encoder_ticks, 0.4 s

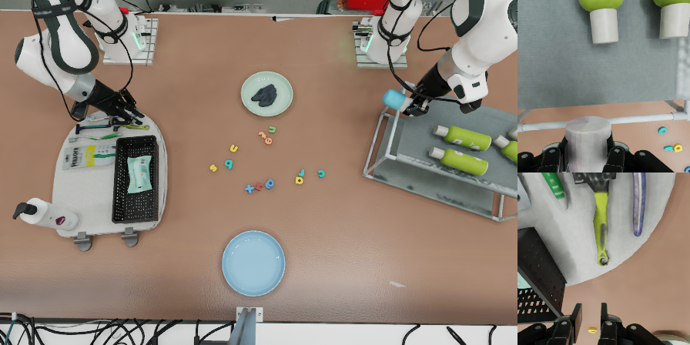R joints 2 -8 7 -159 66 143 48, 377 -375 115, 8 55 -83, -99 11 -2, 24. L joints -9 -20 5 -144 -8 121 -67, 405 461 252, -4 -12 -99, 91 -41 1, 38. Camera 882 21 1035, -33 0 -95, 0 100 1
2068,1955,2132,244,2801,3675,2597,24,1943,1816,2105,411,1954,3423,1285,38

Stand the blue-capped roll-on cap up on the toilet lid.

2100,1950,2168,293,2795,3657,2692,24,1907,1869,2086,470,1855,3399,1235,0
